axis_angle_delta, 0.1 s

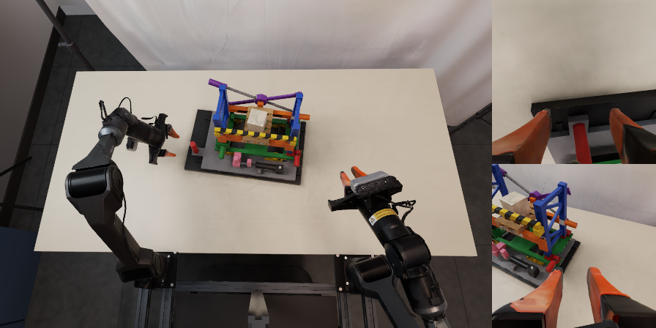R 218 -229 290, 83 23 -50, 29 -96 4, 26. L 388 277 64, 6 -44 -90, 98 -13 13, 54. Camera 2 -3 980, 33 3 -94, 2 -100 -3

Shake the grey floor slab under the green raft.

right position: 0.0 0.0 0.0; rotation: -0.70 -0.13 0.71 0.1; gripper: 2.6
left position: 0.3 -0.3 0.4; rotation: -0.51 0.01 0.86 0.5; gripper: 5.5
